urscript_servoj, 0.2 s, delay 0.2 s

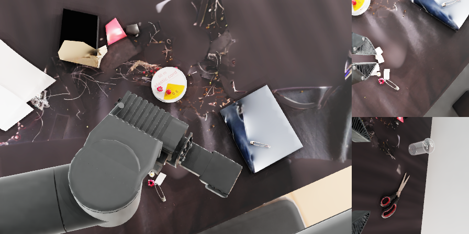R joints 26 -13 -31 -155 -4 72 43, 369 -318 216, 76 25 -59, 30 -95 -2, 108. L joints -59 35 -102 -124 -36 48 -80, 276 48 43, 0 0 -100, -69 73 0, 15. Camera 162 52 850, 20 -6 -98, -30 -95 0
servoj([0.4558, -0.2211, -0.5343, -2.7123, -0.0668, 1.2515, 0.7470]) # right
rq_move(0) # right
servoj([-1.0259, 0.6028, -1.7756, -2.1677, -0.6346, 0.8400, -1.3953]) # left
rq_move(219) # left

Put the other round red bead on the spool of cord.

servoj([-1.0366, 0.6650, -1.7728, -2.1756, -0.6138, 0.7593, -1.3663]) # left
rq_move(218) # left
